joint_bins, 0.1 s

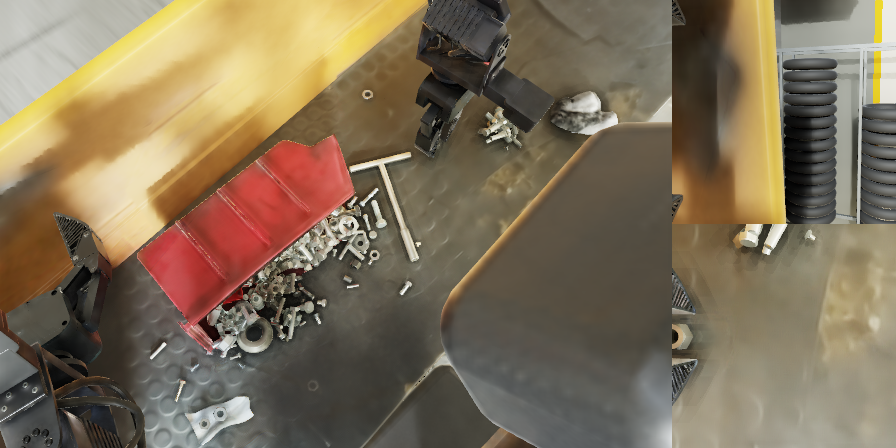R joints -72 -62 86 -94 43 -62 56, 365 -304 14, 0 1 -100, -15 99 1, 31. L joints 2 9 13 -157 22 75 -1, 485 225 270, 95 -16 -28, -16 -99 2, 103. Camera 117 129 789, 29 -27 -92, -67 -74 0

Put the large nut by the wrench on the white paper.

128 128 128 128 128 128 129 25 128 128 128 128 128 128 128 255
